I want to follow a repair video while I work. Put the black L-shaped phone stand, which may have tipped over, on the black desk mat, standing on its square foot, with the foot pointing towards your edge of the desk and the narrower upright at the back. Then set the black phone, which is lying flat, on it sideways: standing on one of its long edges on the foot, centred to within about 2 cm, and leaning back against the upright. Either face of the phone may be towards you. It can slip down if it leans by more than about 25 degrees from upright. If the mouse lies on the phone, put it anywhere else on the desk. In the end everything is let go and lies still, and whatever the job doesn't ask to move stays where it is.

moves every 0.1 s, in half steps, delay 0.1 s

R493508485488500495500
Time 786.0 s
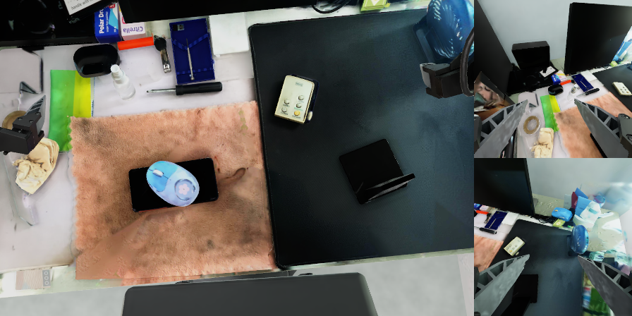C576 R574664327483581556595498532082e624582231 L425668315517561577598499479083e393602195

R485514470477498492500
R466518453461494488500
R460524438447494483500
R450528433442492481500
R446532433440490480500
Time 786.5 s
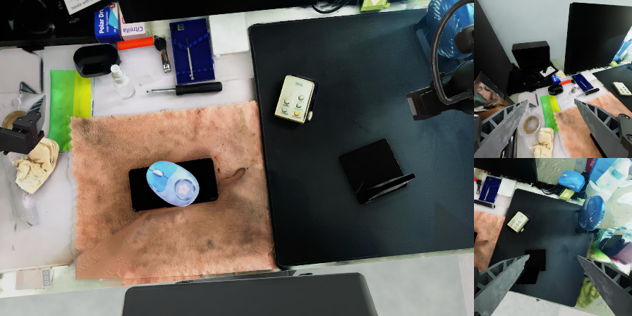C576 R571670313494597523594497533082e624589240 L425668315517561577598499479083e393602195

R444540429440490480500e466544625
R448538431440488478500e454526630
R460532454459490484500e459514601
R472530475479492490500
R489518487490498495500
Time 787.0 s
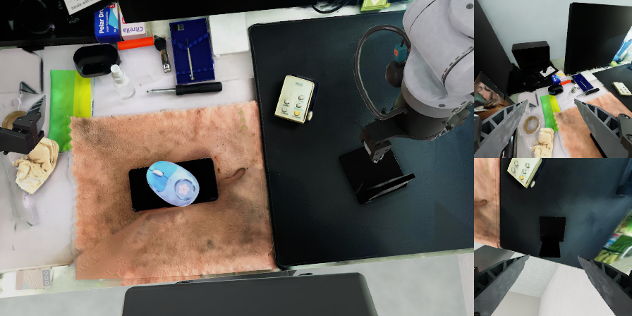C576 R560680296509597479592500538082e617598264 L425668315517561577598499479083e393602195

R496508496
hold
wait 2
R503514488
R506528478
R509534469500502500500
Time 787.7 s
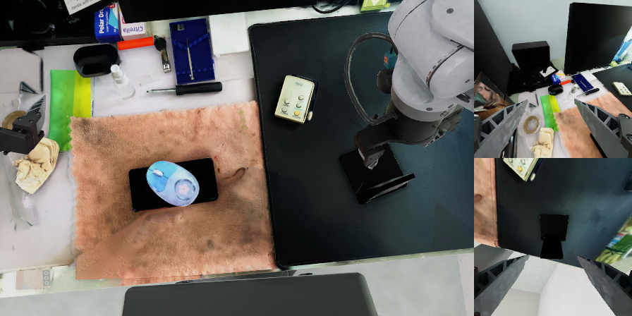C576 R560683295510597477592500539082e615599266 L425668315517561577598499479083e393602195

R509534469500504500500
R507540472e502492496
R506548480e497494506
R507536491
R503526494
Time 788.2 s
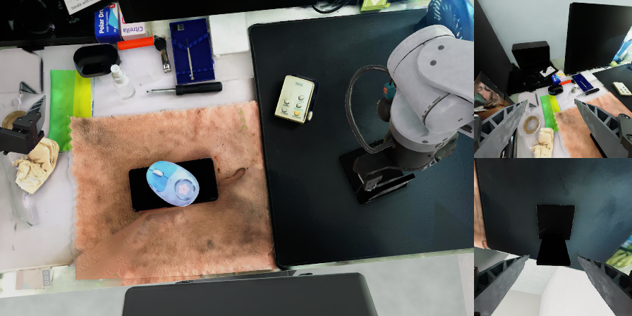C576 R562693289510597477593499537082e616600264 L425668315517561577598499479083e393602195

R501518494
R503514494
R500506496498500502460
R500502498498500500460e499492506
R500500500500500500460e499492506
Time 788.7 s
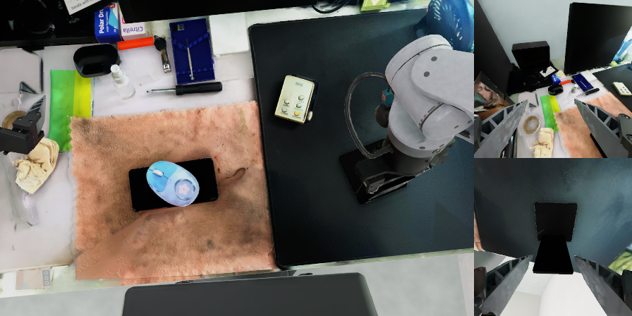C576 R562697288510597476593500537062e616601265 L425668315517561577598499479083e393602195

R500500504502500500460
R500500502502500500460
R500500502500500500460
hold
hold
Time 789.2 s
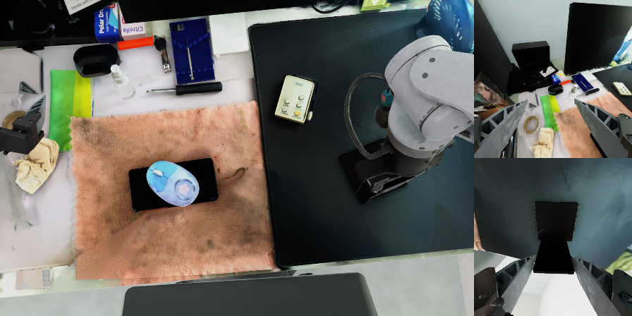C576 R562697288510597476593500537055e616600265 L425668315517561577598499479083e393602195

hold
hold
R500480504500488500490
R499460508500476500490
R494460522502458500490
R495468532502444500490
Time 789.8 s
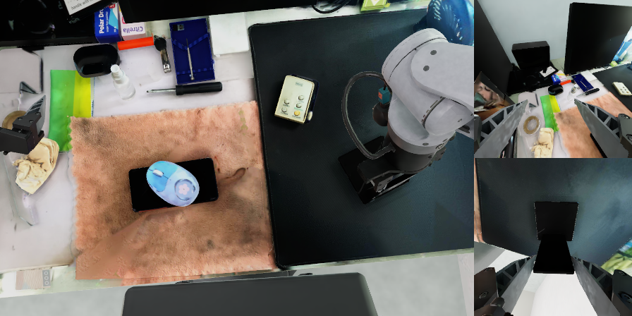C576 R562693288512596476588501548055e614597268 L425668315517561577598499479083e393602195

R500470544504430498490e412336604
R509468555506420497490e401350589
R513474553505416494490e410386566
R508480547503418494490e428426544
R500486538501424494490
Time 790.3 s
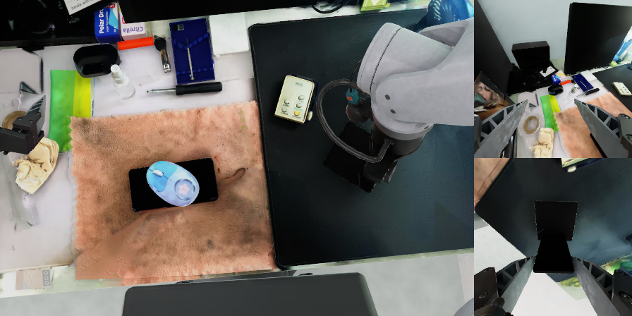C576 R560689297521597488547501588055e599572284 L425668315517561577598499479083e393602195

R495492534500432498490
R493496530500432500490
R493496528500432498490e416440522
R493496528500432498490e416444518
R499496530502430496490
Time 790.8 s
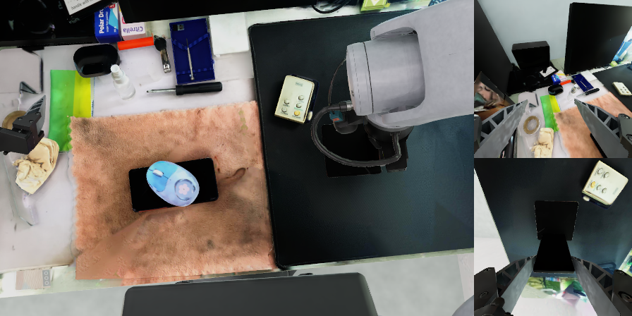C576 R558689305524597504485500599055e584561290 L425668315517561577598499479083e393602195

R498498526500432496490
R496500524498434498490
R496500524500434498490
R498500522500434498490
R496502522498434498490
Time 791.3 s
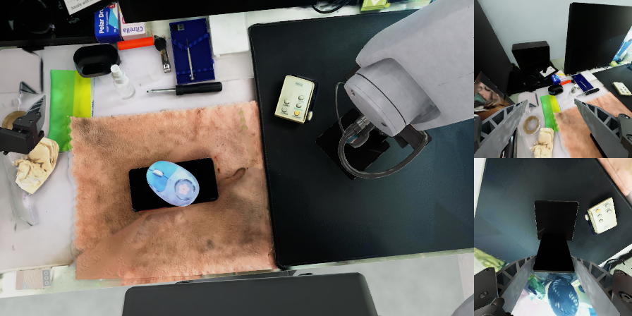C576 R557689313518597518430499571055e570553292 L425668315517561577598499479083e393602195

R498504524500434498490
R498504526500434500490
R498506524500434500490
R498510524500440498490
R498516518500446498490
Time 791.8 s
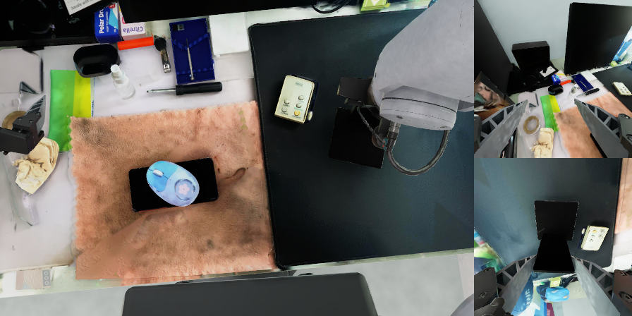C576 R555690320504597526402499517055e563551292 L425668315517561577598499479083e393602195

R499518512500460500490e493514509
R502516504498474500490e499514508
R500508500498488500490
hold
hold
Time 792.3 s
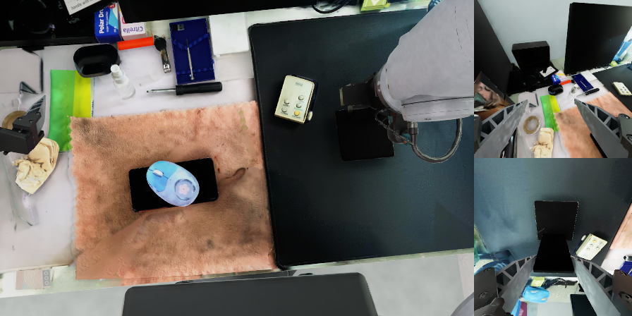C576 R555693322498597526400500491055e560553294 L425668315517561577598499479083e393602195

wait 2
R498506500
R498512500
R498516500
R498518500
R498514500
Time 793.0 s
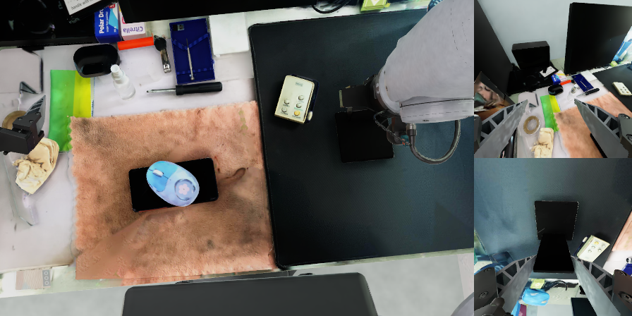C576 R555695322498597525400500491055e560555295 L425668315517561577598499479083e393602195

R498510500
R496504502
R496502502
R496500502502500500528
R498500502502500500528
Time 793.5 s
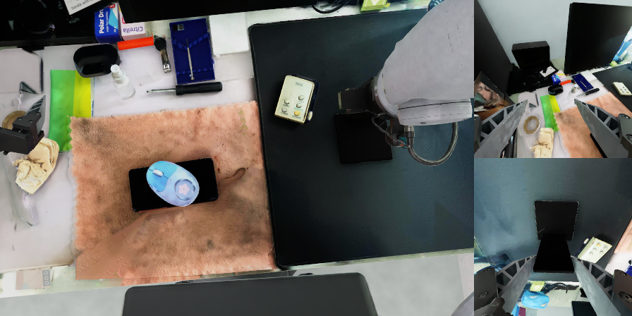C576 R555697322498597526400500491056e560557296 L425668315517561577598499479083e393602195

R496502498500500502524
R496502498500500502507
hold
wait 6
R501476494
R501454490
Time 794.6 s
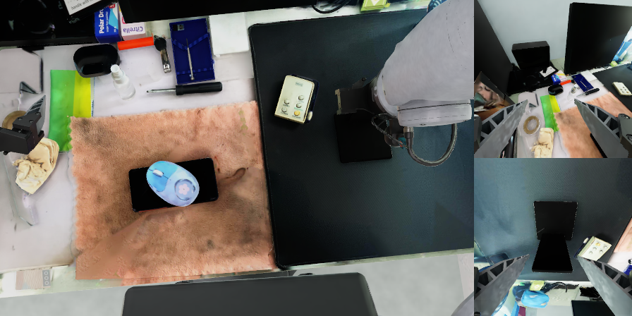C576 R555696322497597526400500491082e560556295 L425668315517561577598499479083e393602195

R489424485498510502500
R478408476498522504500
R448430475497540508500
R426462473495554512500
R416486470493558515500
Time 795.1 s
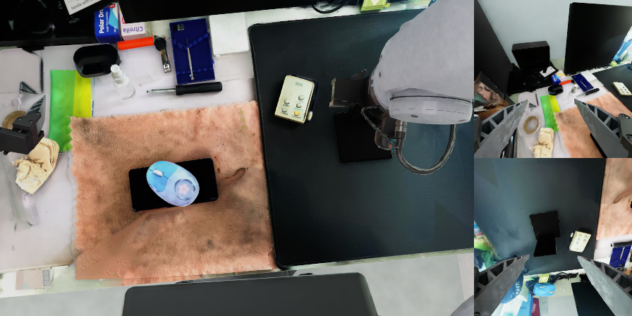C576 R548681315499597523401496514082e562543286 L425668315517561577598499479083e393602195

R420494471493560515500
R424504471491560515500
R426508471491558515500
R426510473491560515500e529548529
R426512471491560515500e531556531
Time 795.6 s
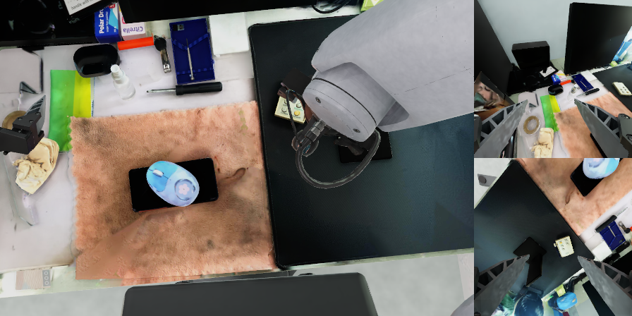C576 R529680309498598518425487565082e565548289 L425668315517561577598499479083e393602195

R424514471490560517500
R424514471490560517500
R424514471488560517500
R422516471488560517500
R421520469491562515500
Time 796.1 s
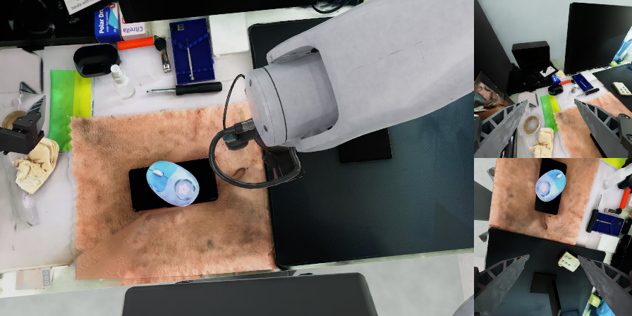C576 R511683302492599513475486596082e570564297 L425668315517561577598499479083e393602195

R417522464489562515500e471568527
R411526462488560517500e450558523
R407526467493558515500
R409536461491552513500
R411542462491548511500
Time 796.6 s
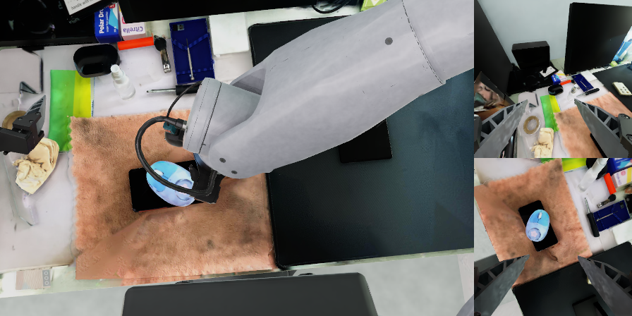C576 R490689295485598512533494594082e563581303 L425668315517561577598499479083e393602195

R433536468493534507500
R452526475495522506500
R477514488498510504500e488528499
R491504493e500516500
R498500500
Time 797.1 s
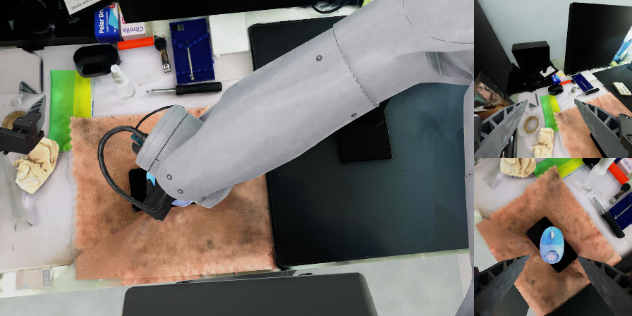C576 R477695290483598512553500585082e553592304 L425668315517561577598499479083e393602195

hold
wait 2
R494522503
R486544503
R488558499
R490558499
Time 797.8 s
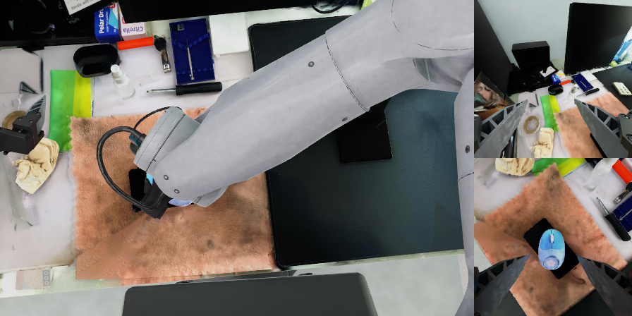C576 R475700291482598512554499584082e551596304 L425668315517561577598499479083e393602195

R494546499
R494536499
R496524500
R498516498
R500508498500500500460
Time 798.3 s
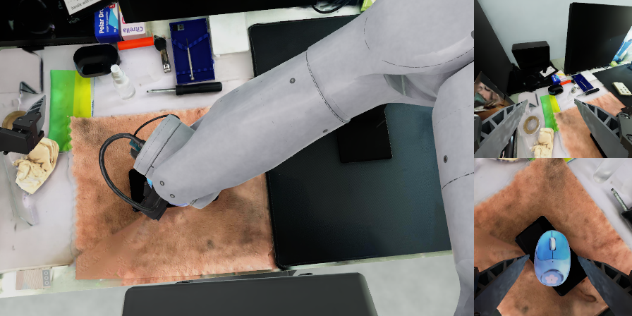C576 R474709291482598512554500584082e548602303 L425668315517561577598499479083e393602195

R500504498500500500460
R500502498498500500460
R500502498498500500460
R500502498500500500460
R500502498500500500460
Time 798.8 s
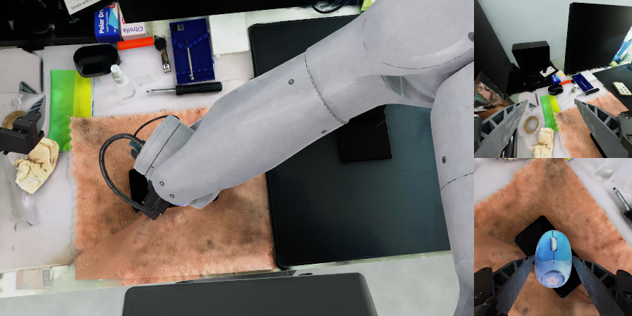C576 R474709291482598511554500584059e548602303 L425668315517561577598499479083e393602195

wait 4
R504482496
R506462497
R534456483
R561460466
R589488446
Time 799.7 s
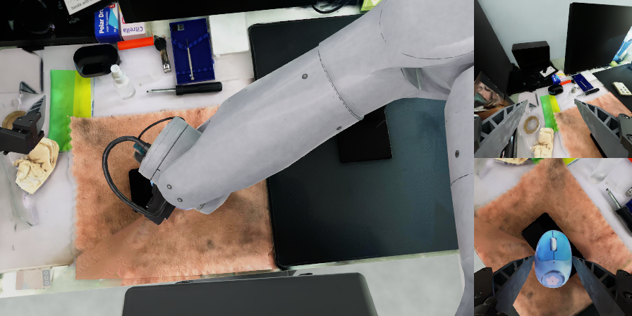C576 R478703288482598511554500584059e552599304 L425668315517561577598499479083e393602195

R600508441
R598520441
R585522446e563524488
R558522463e545526488
R537526473
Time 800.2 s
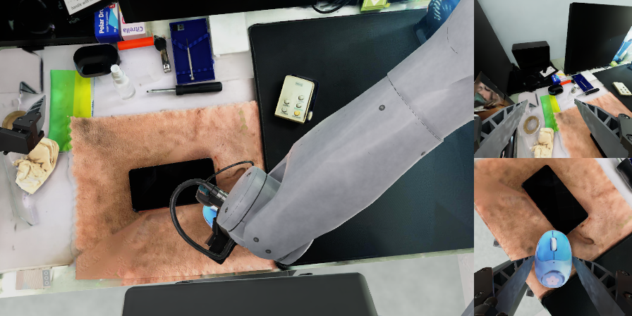C576 R499706275482598512553499585059e566600302 L425668315517561577598499479083e393602195

R515514491
R506504497
hold
hold
R500506502
R500512502
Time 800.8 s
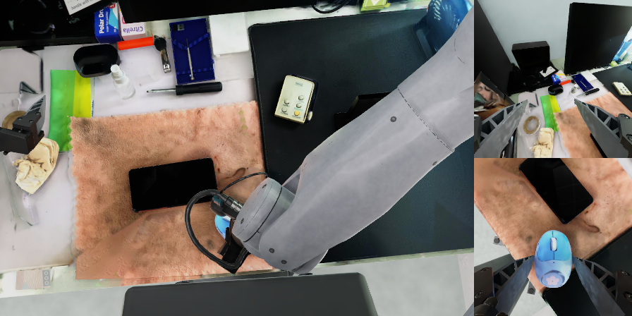C576 R502709272483598511554500584059e569602302 L425668315517561577598499479083e393602195

R500516500
R500512498
R500508498
R500506500
R498504500500498500524
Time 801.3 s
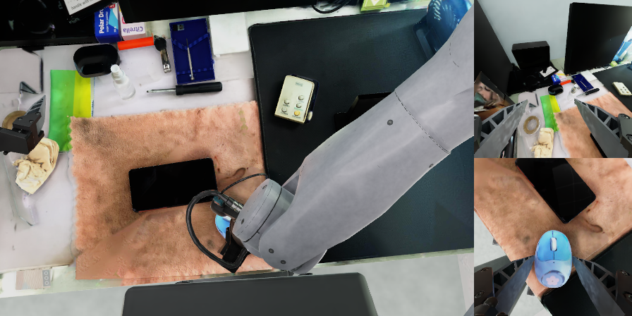C576 R502711273482598511554500584059e568604301 L425668315517561577598499479083e393602195

R500502500500498500524
R500502500500500500520
hold
hold
hold
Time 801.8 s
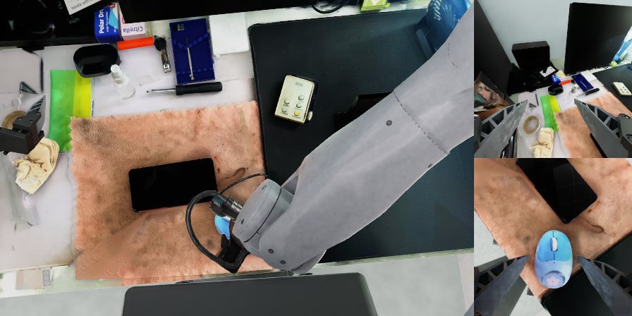C576 R502712273482598511553500585081e568603301 L425668315517561577598499479083e393602195

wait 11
R504480498
R506460497
R491436507502488502500
R480422518501476506500
R454442540503460510500
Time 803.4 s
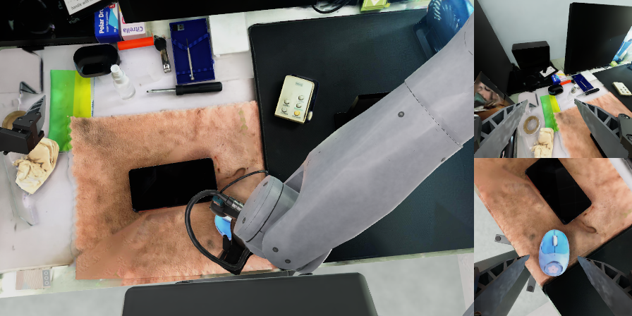C576 R502703272482598509548501587081e569598302 L425668315517561577598499479083e393602195

R436470558505448513500
R427492568505444511500e475472506
R429500568505444511500e467484507
R434514560505452511500
R441526555505458507500
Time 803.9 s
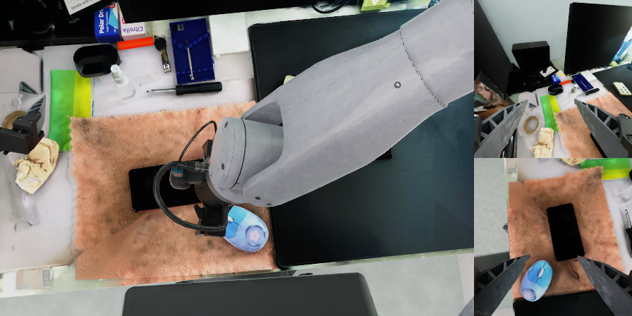C576 R486698285469595499503502600081e565589303 L425668315517561577598499479083e393602195

R460530537502472504500
R474528522502484502500
R491518507500494500500
R498506500
hold
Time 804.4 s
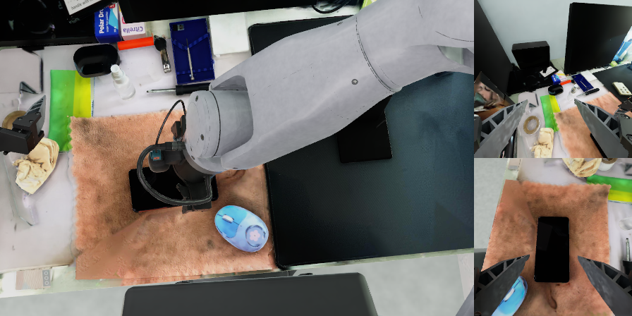C576 R478704292466594495485500599081e556590304 L425668315517561577598499479083e393602195

hold
R494518497
R488536495
R489536493
R490528495
R494516497
